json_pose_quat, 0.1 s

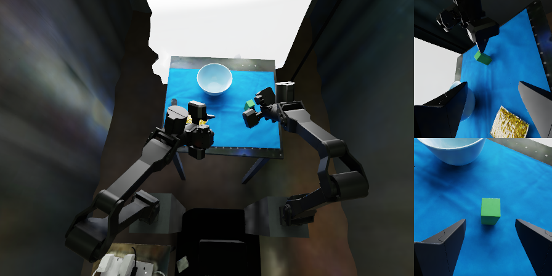R 402 -136 83, 57 35 -74, 53 -84 1, 58. L 279 40 164, 52 -69 -50, -70 0 -72, 59. Camera -47 57 878, 37 0 -93, 3 -100 1
{"right": {"position": [0.402, -0.136, 0.083], "rotation": [0.097, -0.896, -0.261, -0.346], "gripper": 0.058}, "left": {"position": [0.279, 0.040, 0.164], "rotation": [0.014, -0.503, 0.705, -0.499], "gripper": 0.059}}

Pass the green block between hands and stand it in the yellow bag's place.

{"right": {"position": [0.404, -0.138, 0.083], "rotation": [0.100, -0.902, -0.247, -0.340], "gripper": 0.059}}
